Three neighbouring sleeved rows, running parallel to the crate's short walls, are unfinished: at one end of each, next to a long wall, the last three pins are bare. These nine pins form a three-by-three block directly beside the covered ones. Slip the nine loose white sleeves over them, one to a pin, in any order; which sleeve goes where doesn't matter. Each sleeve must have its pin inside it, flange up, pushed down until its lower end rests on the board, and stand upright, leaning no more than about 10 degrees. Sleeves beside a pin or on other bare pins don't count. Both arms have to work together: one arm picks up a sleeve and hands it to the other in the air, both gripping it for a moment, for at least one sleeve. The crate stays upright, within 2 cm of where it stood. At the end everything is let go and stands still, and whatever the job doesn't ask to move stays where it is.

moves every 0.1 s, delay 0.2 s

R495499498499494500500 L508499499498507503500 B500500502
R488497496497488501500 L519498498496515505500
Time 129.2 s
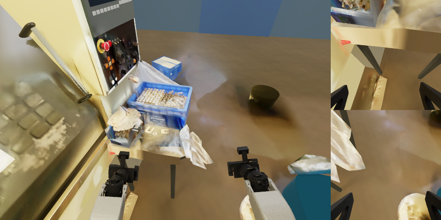C540 R587685369507561579599486502089e582654217 L447687364495563577599512496089e452654213 E500540

R488497494496485500500 L518499496494518506500
R490494494497485500500 L511497495494516507500
R490495494497485500500 L508499492493515507500
R488495494497485500500 L510501489493515506500
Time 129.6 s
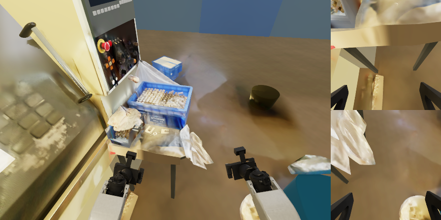C540 R582685367494565576597487519089e590653217 L454688363506568573596516477089e442653215 E500540

R487494495497485500500 L509503486491513506500
R488494496497486500500 L505503485490512507500
R488492497498486500500 L503502485490511506500
R488491498498485501500 L501501485490510506500
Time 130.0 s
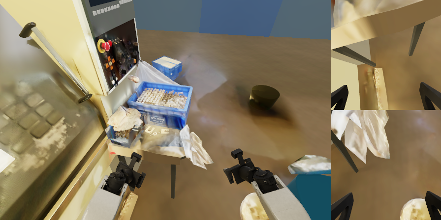C540 R577687362479569569591488539089e603650218 L459689358514577562588519457089e428649218 E500540

R487492497497485501500 L498502482488509506500
R489492498498485500500 L498502481488508505500
R489491497497485500500 L499499479487505505500e577519487
R490492497497485500500 L506503472484504504500e583524488
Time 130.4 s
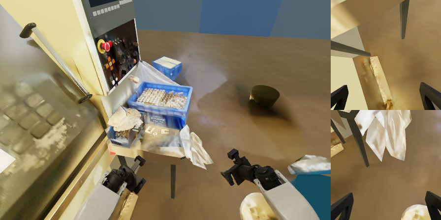C540 R571685360465572560581491558089e614645222 L458690352516586549579518441089e420645221 E500540

R491493498497486500500 L512509461479504503500e576521490
R490493498497486500500 L506508457478503503500e563515493
R489493497497485500500 L499502460478501504500e552511497
R489493498498485500500 L498498462479500504500e542507500
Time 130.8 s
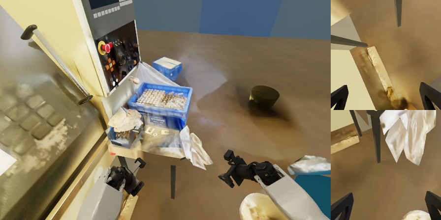C541 R568689350454575547567495574089e624644220 L460696339514592536575514435089e436653213 E500540

R490493499498486500500 L500495465480498503500e535505501
R490493499497486500500 L502493469483497502500e528503502
R491489500498491500500 L506479483491498500500
R494483502500497499500 L507465496
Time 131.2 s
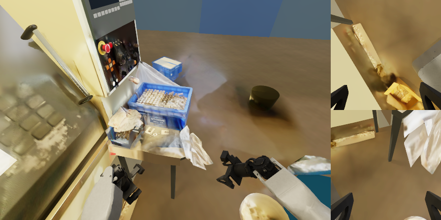C541 R563688347445577533550499586089e629639226 L457696326508599512575502433089e448656213 E500540

R495485501 L501469502
R493484499499499499500 L499467500
R490482497 L502463500501501499500
R492486497 L502471499498500500500
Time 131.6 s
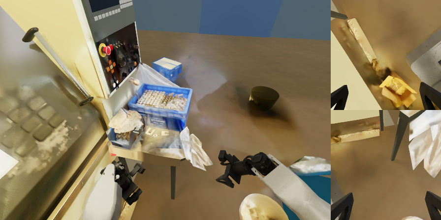C541 R560687350446579530547499588089e626637232 L456689329509599509574500433089e446655218 E500540

R494486501500499500500 L501480499
R495486499 L502474498
R491482498499499499500 L505463498
R490482499 L504467498
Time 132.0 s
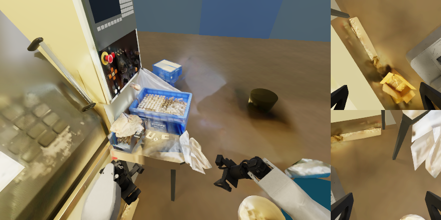C541 R560694348447580528545499589089e626638232 L456690327508599508575500433089e448655217 E500540

R491482499499499499500 L504466498
R492481499 L503463498501500499500
R492484500 L503472498498500500500
R494487501500499500500 L503481498
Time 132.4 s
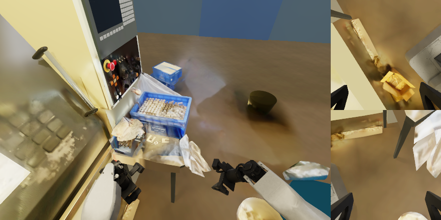C541 R555702343448582525543500590089e623641230 L454690323508599510575500434089e446656212 E500540

R493486499 L503475498
R490481498499499499500 L503464498
R491482500 L503467499
R491482500499499499500 L503465499
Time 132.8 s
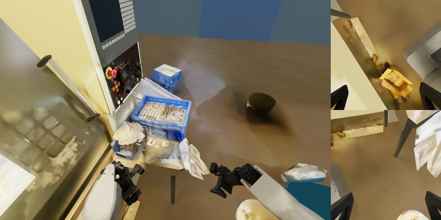C540 R552704349450583525544499590089e618638236 L452688330508599508575499433089e444653220 E500540

R491481499 L502462499502500499500
R492483500 L502471498499499500500
R494487501 L503481498
R493488499499499499500 L503477497497499500500
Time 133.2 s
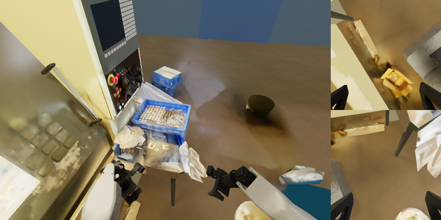C540 R553715347451584524543499590089e618645235 L456690330509599510574500432089e446658219 E500540

R490483497 L504464498
R489482499499499500500 L504467498
R491481500500499499500 L518484496502506499500
R491480500500499498500 L532499493505512499500
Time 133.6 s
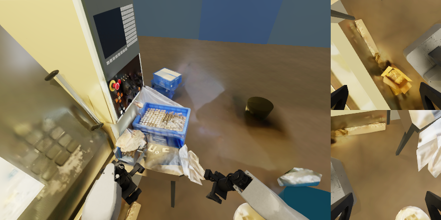C540 R552714344453585523544500590089e615640233 L456684329508599510573501432089e446652218 E500540

R492484500 L531505491504510498500e540499483
R489484499499499500500 L535509487504510497500e546501479
R490484499499499499500 L538508491507512497500
R491485500 L533505492505510497500
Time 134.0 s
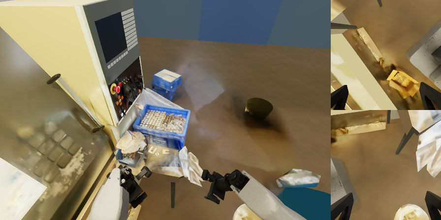C540 R550716345455586522542499591089e615641237 L463689329509599515566505425089e454653214 E500540

R490484500500498500500 L532507489505510497500
R491483498 L528507493508512499500e510497480
R492485499500499499500 L526504493505509499500
R490484499500499499500 L532507489504510498500
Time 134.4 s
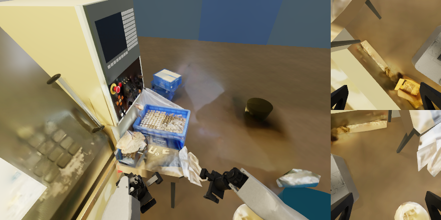C540 R548712344456588520542500591089e616640237 L474691328513596524554513417089e463654208 E500540

R490484498499498499500 L534507492507513498500
R490486498 L526505493506510499500
R492485501500499500500 L525506490504509499500e491497488
R492486499500499499500 L527505493506510498500e489497490
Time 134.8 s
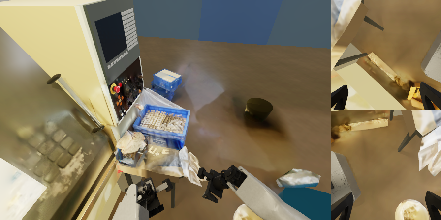C540 R545708343458589519540500591089e617640238 L485694326519594529540520410089e465653203 E500540

R491485499 L523505493506510499500
R492488500 L511504494502505500500
R494490500499499500500 L511504493501504500500
R495491499 L514503495503505500500
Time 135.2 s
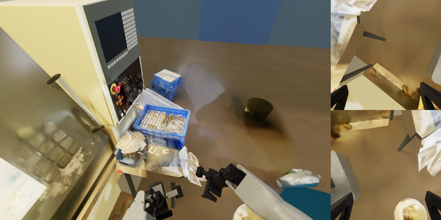C540 R544704343459589518540499592089e618639239 L495695324525591534530527408089e463653200 E500540

R493490500 L515503495503505500500
R494490501 L512504494501504499500e494497496
R495492500 L509503495501504499500e493497497
R495492500500499500500 L507502496502504500500
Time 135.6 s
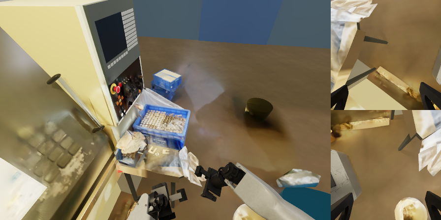C540 R543702342460590517540500592089e618639239 L499696324527589536524530408089e463653198 E500540

R495492500 L507502497502503500500
R494491500e494501500 L508502496501503500500
R495492501e494501499 L508503495
R495494501 L505501496
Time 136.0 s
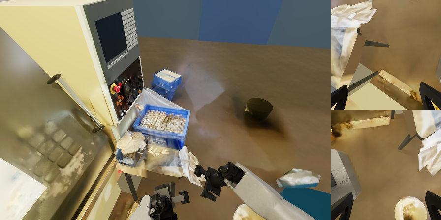C540 R543701342461591517539499592089e618639240 L502696323529588538520533408089e461653198 E500540

R493496499 L502500497
R493497498 L502500497
R494497498 L502500497
R496497499 L502500497
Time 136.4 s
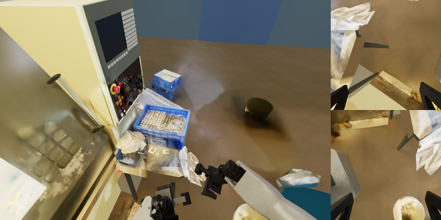C540 R543699343461590518539499592089e618639240 L503697323530588537519533407089e461653198 E500540

R497498499 L502500498
L502499499
hold
hold
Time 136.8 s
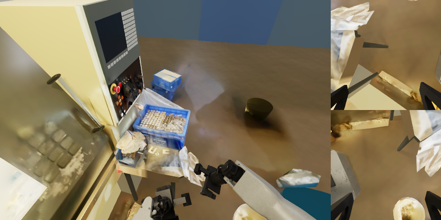C540 R542699343461590518539499592089e617639240 L503697322529588537519533407089e461653197 E500540

hold
B505499501
B510498503
B514497504
B518496505
R501498501 B519495506
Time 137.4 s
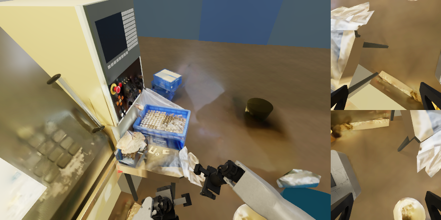C541 R540700341461590518540499591089e614640237 L502699321530588536517533407089e457654197 E500540

R501498501 B519495506
B519495505
B519495505
B519495505
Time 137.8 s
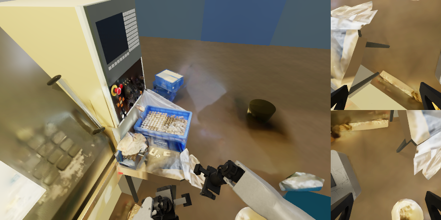C541 R540705341460590518539499592089e615645238 L501703321530588537518533407089e459659196 E500540

B519495506
B519495506
B519495506
B519495505
